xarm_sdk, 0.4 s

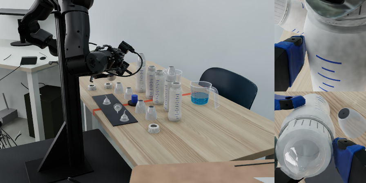R 211 60 164, 36 84 -40, 66 -53 -53, 39. L 217 102 136, 89 -33 -32, -44 -42 -79, 48. Camera -270 -1127 508, 42 84 -34, 90 -45 0
right.set_servo_cartesian([211.5, 60.4, 163.6, -127.0, -48.7, 6.2])
right.set_gripper_position(356)
left.set_servo_cartesian([216.7, 102.3, 135.7, -111.7, -31.5, -98.5])
left.set_gripper_position(438)

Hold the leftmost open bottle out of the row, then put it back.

right.set_servo_cartesian([212.7, 60.5, 165.7, -124.7, -42.6, -0.3])
right.set_gripper_position(195)
left.set_servo_cartesian([217.8, 103.7, 138.4, -110.7, -31.8, -99.5])
left.set_gripper_position(259)
